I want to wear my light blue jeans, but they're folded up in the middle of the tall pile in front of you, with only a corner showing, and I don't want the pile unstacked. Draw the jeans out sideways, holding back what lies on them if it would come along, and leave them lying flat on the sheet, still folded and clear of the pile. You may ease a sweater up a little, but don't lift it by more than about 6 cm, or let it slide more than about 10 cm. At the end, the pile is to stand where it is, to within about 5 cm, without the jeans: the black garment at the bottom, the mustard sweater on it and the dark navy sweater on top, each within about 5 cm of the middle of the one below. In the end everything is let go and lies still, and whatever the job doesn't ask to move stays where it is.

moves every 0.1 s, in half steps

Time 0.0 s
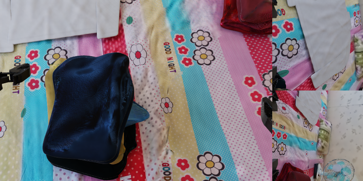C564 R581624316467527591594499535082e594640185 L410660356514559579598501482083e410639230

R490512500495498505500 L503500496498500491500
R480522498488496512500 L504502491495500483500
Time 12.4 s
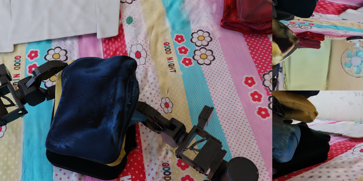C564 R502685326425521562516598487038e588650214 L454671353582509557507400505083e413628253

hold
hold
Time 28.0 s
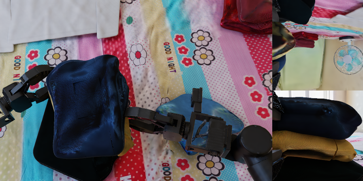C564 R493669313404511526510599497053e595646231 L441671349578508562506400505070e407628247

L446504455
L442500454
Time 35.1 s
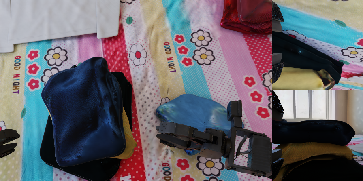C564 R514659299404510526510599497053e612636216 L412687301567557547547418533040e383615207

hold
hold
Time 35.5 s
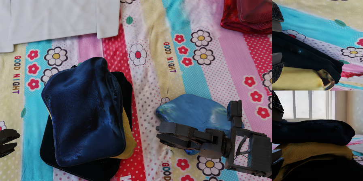C564 R514659299404510526510599497053e612636216 L412687301567557547547418533040e383615207

hold
hold
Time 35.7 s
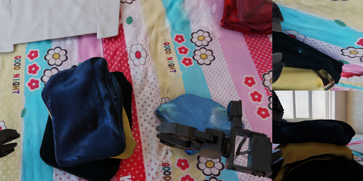C564 R514659299404510526510599497053e612636216 L412687301567557547547418533040e383615207

hold
hold
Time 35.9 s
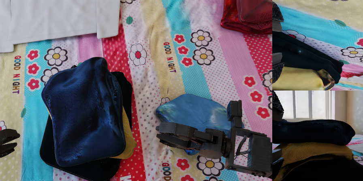C564 R514659299404510526510599497053e612636216 L412687301567557547547418533040e383615207

done
